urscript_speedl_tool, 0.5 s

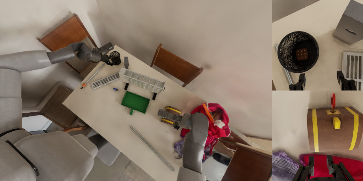R 258 709 -19, 7 100 -1, 37 -1 93, 24. L -206 751 460, 42 85 31, 54 4 -84, 60. Camera 871, 0 96 27, 100 0 0

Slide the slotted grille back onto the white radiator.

speedl(in_tool([0.000, 0.000, 0.000, 0.00, 0.00, 0.00]), a=5) # right
rq_move(172) # right
speedl(in_tool([-0.098, 0.097, -0.003, -0.14, 0.40, 0.10]), a=5) # left
rq_move(1) # left
